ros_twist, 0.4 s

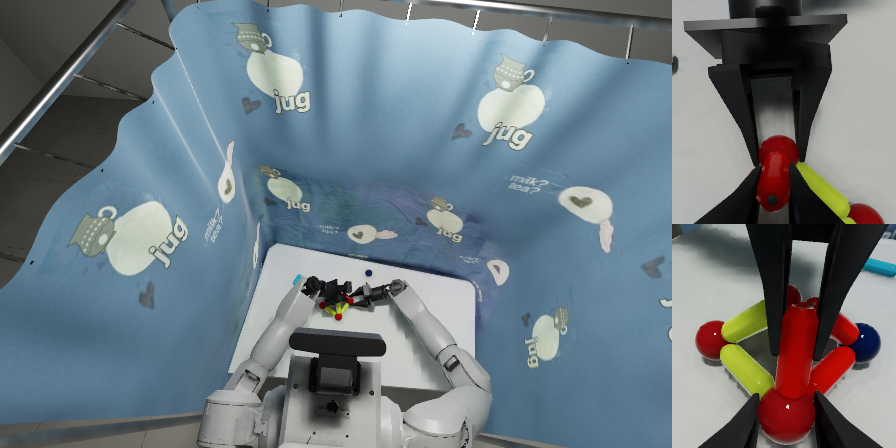R 450 -53 26, -24 91 -34, 97 25 0, 34. L 449 -26 64, 5 -69 -72, -99 -12 4, 17. Camera 53 12 1400, 49 2 -87, 9 -100 2

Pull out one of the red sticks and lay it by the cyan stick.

right_twist: {linear: {x: -0.001, y: 0.000, z: -0.001}, angular: {x: 0.00, y: 0.00, z: 0.00}}
right_gripper: {position: 0.027}
left_twist: {linear: {x: 0.001, y: 0.012, z: 0.024}, angular: {x: 0.00, y: 0.01, z: -0.01}}
left_gripper: {position: 0.009}
